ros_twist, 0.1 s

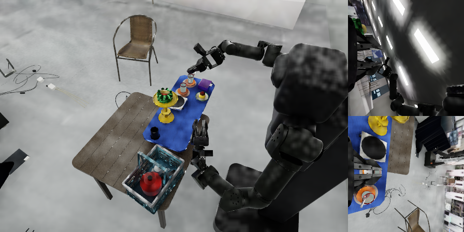R 585 -345 336, 76 8 -64, 10 -100 0, 9. L 377 69 358, 27 -75 61, -85 -48 -21, 32. Camera 228 750 1192, 26 -60 -75, -92 -39 0

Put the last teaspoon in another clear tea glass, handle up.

right_twist: {linear: {x: 0.032, y: 0.011, z: -0.005}, angular: {x: 0.00, y: 0.00, z: 0.00}}
right_gripper: {position: 0.000}
left_twist: {linear: {x: 0.000, y: 0.000, z: 0.000}, angular: {x: 0.00, y: 0.00, z: 0.00}}
left_gripper: {position: 0.033}
